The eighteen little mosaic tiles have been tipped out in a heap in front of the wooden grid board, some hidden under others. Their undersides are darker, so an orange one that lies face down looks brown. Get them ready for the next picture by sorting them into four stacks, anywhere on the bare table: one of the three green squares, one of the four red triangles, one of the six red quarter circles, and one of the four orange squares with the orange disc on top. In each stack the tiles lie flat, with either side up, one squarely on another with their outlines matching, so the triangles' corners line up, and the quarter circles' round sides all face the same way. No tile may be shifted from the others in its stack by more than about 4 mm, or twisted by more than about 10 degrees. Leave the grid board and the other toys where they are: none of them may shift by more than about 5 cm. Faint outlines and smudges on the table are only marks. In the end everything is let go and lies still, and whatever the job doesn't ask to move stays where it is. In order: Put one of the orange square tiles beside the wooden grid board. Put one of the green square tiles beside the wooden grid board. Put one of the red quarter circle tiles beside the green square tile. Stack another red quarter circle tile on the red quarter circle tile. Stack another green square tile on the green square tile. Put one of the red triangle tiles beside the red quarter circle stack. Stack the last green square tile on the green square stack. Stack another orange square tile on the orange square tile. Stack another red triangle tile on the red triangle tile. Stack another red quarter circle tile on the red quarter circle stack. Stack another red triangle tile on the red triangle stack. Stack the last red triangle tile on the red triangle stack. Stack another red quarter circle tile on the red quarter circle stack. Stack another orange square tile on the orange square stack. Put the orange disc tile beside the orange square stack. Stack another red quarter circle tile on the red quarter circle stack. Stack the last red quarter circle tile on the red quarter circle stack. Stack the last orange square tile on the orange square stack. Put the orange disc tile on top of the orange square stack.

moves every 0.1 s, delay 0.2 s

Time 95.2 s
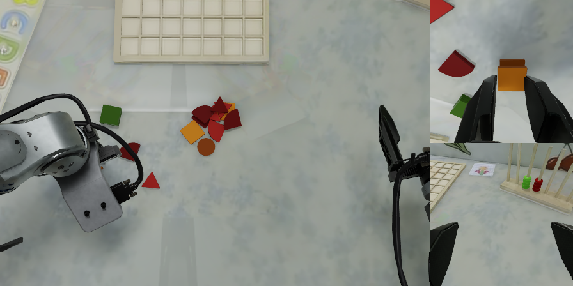C582 R561645283483531594598501517082e556634197 L459667266495600496410494456024e430592245

L498506500501499498490
L497508501502499499490
L497506502503499499490
L498505502
L499505502
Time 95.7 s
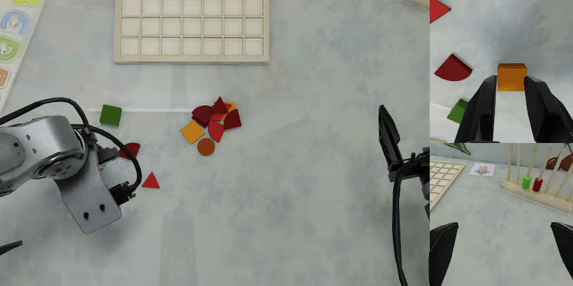C582 R561645283483531594598501517082e556634197 L458669266497600498411497455024e430593245

L499504501
L499502501
hold
hold
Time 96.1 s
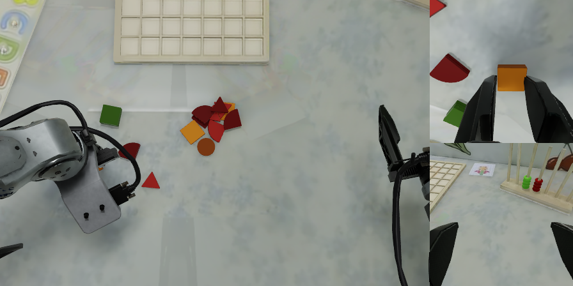C582 R561645283483531594598501517082e556634197 L458670266498600498411497455024e430593245

L500500501500500501514
L500500501500500501509
L500500501500500500505
hold
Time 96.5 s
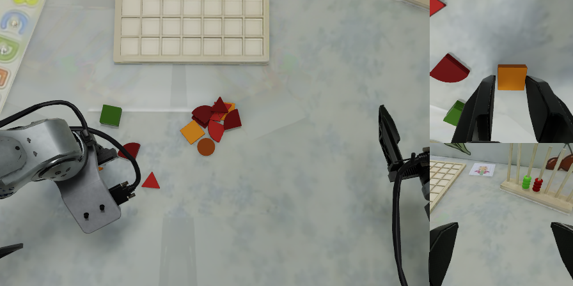C582 R561645283483531594598501517082e556634197 L458670267498600499411497455033e430593245

hold
hold
L500493500
L500486500
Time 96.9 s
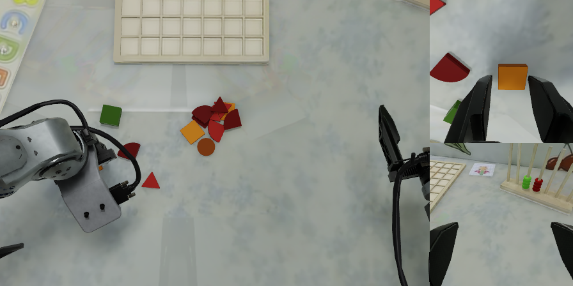C582 R561645283483531594598501517082e556634197 L458670267498600499411497455032e430592245

L505482503500500501500
L513483503
L524485508498500501500
L533487512498499501500
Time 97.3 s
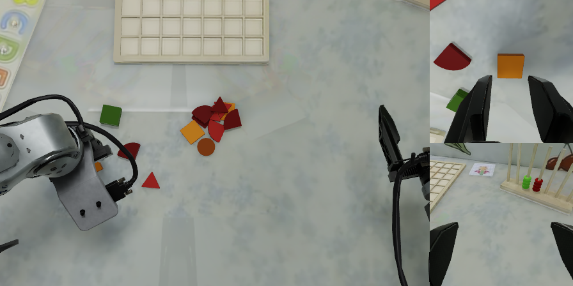C582 R561645283483531594598501517082e556634197 L459665268496600499411496455032e431591247

L539489516499499502500
L537491519500497502500
L532492517
L532493518500497501500
